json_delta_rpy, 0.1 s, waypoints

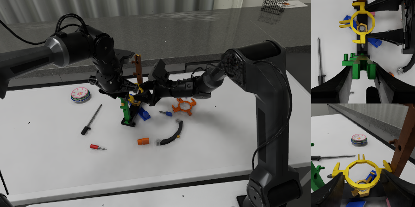R 401 -10 93, 36 87 -34, 92 -39 0, 53. L 319 47 154, 34 -14 -93, -40 -92 -1, 32. Camera -172 -31 582, 72 -4 -70, -9 -99 -4

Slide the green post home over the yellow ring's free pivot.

{"right": {"position": {"x": -0.3, "y": 0.1, "z": 0.2}, "rotation": {"roll": 0.2, "pitch": 0.7, "yaw": -0.1}, "grip": 0.13}, "left": {"position": {"x": 1.9, "y": -2.2, "z": 2.7}, "rotation": {"roll": -1.1, "pitch": -0.3, "yaw": 0.1}, "grip": 0.33}}
